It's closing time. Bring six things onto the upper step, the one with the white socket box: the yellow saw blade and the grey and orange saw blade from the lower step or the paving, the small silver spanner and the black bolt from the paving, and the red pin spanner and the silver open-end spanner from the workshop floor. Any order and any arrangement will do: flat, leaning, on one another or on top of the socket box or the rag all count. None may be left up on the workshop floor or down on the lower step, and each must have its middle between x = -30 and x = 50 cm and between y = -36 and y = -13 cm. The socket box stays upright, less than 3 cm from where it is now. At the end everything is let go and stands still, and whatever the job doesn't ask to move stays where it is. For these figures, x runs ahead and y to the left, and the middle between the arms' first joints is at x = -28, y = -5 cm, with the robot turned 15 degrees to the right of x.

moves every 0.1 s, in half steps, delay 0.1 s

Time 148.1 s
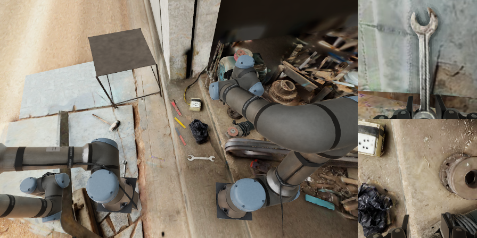C560 R578723404500600500600500507045 L326815291500600500596500527031

hold
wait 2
L494492499
L490488497
L483488494
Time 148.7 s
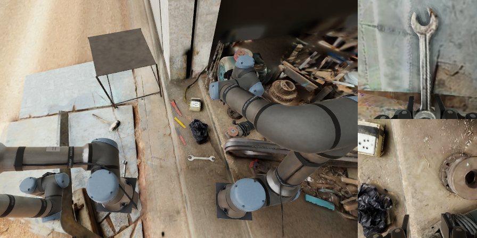C560 R578723404500600500600500507045 L326814291500600500596500527026

L479490494500500500473
L477492493500500500480
L477494493500500500487
L500500500500500500494
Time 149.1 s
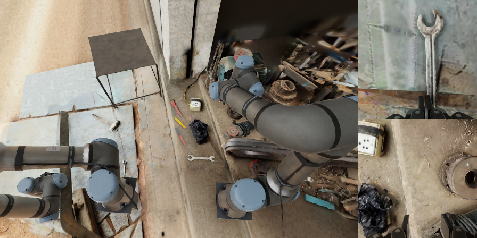C560 R578723404500600500600500507045 L324813290500600500596500527000

L500500500
hold
hold
hold
